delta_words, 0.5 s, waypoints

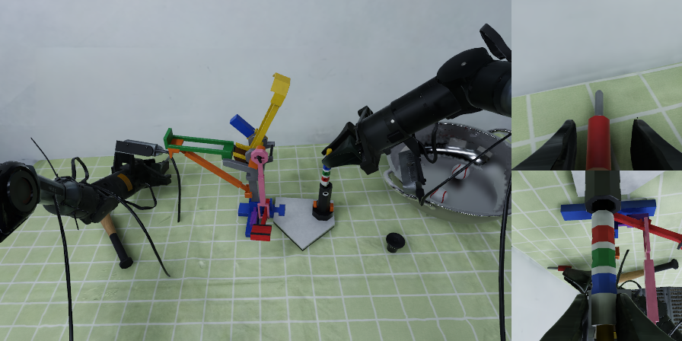R 108 380 406, -72 67 14, -19 1 -98, 13. L -272 519 561, 27 42 87, 95 -1 -30, 30. Camera 547, -5 70 71, 100 7 0

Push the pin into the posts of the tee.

R right 1 down 2 near 1 tipright 1 close 13 L left 1 down 10 away 6 tipnear 1 tipleft 1 close 1
